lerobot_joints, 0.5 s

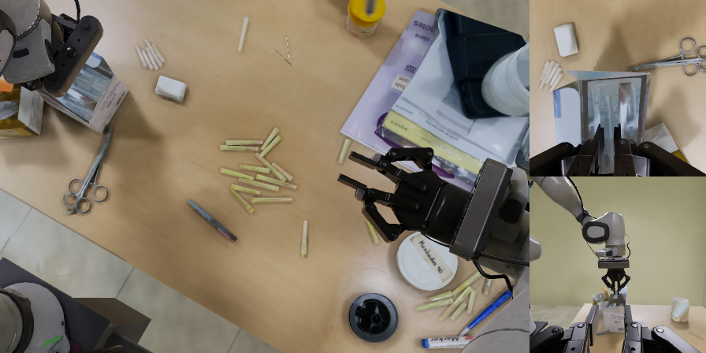R joints -120 -20 113 -137 93 70 -147, 444 -60 319, -6 100 0, 100 6 0, 30. L joints -32 -14 52 -151 17 142 95, 404 430 160, 1 0 -100, -100 1 -1, 13. Camera 240 -39 1095, 18 10 -98, 48 -87 0
{"right_j1.pos": -120.2, "right_j2.pos": -20.4, "right_j3.pos": 113.0, "right_j4.pos": -137.1, "right_j5.pos": 92.6, "right_j6.pos": 69.6, "right_j7.pos": -147.4, "right_grip.pos": 34, "left_j1.pos": -32.2, "left_j2.pos": -13.6, "left_j3.pos": 51.5, "left_j4.pos": -151.0, "left_j5.pos": 16.8, "left_j6.pos": 141.8, "left_j7.pos": 94.9, "left_grip.pos": 15}

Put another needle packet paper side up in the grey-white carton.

{"right_j1.pos": -120.2, "right_j2.pos": -20.4, "right_j3.pos": 113.0, "right_j4.pos": -137.1, "right_j5.pos": 92.6, "right_j6.pos": 69.6, "right_j7.pos": -147.4, "right_grip.pos": 34, "left_j1.pos": -40.1, "left_j2.pos": 2.3, "left_j3.pos": 56.6, "left_j4.pos": -150.5, "left_j5.pos": -3.7, "left_j6.pos": 152.1, "left_j7.pos": 110.7, "left_grip.pos": 0}
